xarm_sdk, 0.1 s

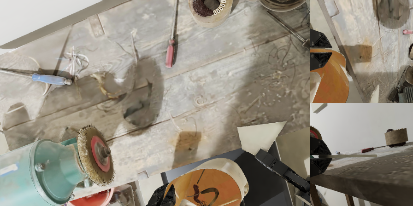R 99 -141 52, 74 65 -17, -25 3 -97, 4. L 51 111 14, 55 -55 -63, -46 -83 33, 8. Camera 290 -71 850, 0 19 -98, -25 -95 -18
right.set_servo_cartesian([98.6, -141.4, 52.1, -100.0, 10.9, -50.6])
right.set_gripper_position(37)
left.set_servo_cartesian([51.1, 110.6, 14.2, 152.6, -44.6, -8.8])
left.set_gripper_position(65)

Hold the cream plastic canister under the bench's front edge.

right.set_servo_cartesian([103.9, -181.5, 34.2, -93.5, 3.3, -49.8])
right.set_gripper_position(0)
left.set_servo_cartesian([67.7, 101.3, 74.9, 150.0, -42.0, -14.6])
left.set_gripper_position(0)
